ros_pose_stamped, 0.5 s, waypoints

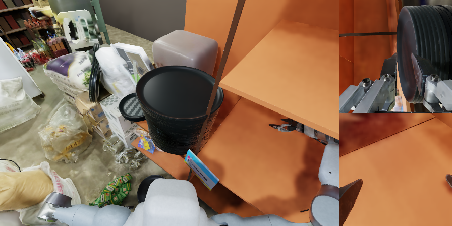R 537 -575 605, 69 42 -59, 49 -87 -5, 101. L 151 266 55, 30 -94 -14, -4 14 -99, 18. Camera -70 2 1305, 67 4 -74, 7 -100 1
right_pose: {position: {x: 0.5373, y: -0.5751, z: 0.6049}, orientation: {x: -0.865, y: -0.213, z: -0.434, w: 0.134}}
right_gripper: {position: 0.1014}
left_pose: {position: {x: 0.1508, y: 0.2662, z: 0.0551}, orientation: {x: -0.113, y: 0.747, z: -0.648, w: 0.099}}
left_gripper: {position: 0.0184}

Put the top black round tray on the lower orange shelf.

left_pose: {position: {x: 0.1750, y: 0.2292, z: 0.0313}, orientation: {x: -0.287, y: 0.739, z: -0.569, w: 0.218}}
left_gripper: {position: 0.0173}
